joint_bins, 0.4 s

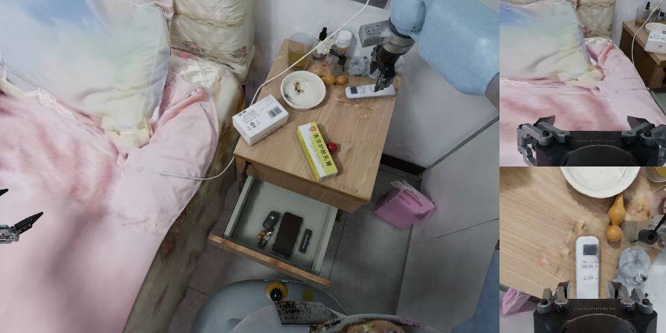R joints -126 -74 66 50 45 -9 -64, 691 -251 71, 16 -10 -98, 98 14 14, 55. L joints 122 -38 -109 -93 -40 24 74, 299 572 138, 70 -40 -59, -48 -88 2, 104. Camera 122 79 807, 38 1 -93, 3 -100 0

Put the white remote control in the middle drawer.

115 127 127 121 126 132 136 139 128 128 128 128 128 128 128 255
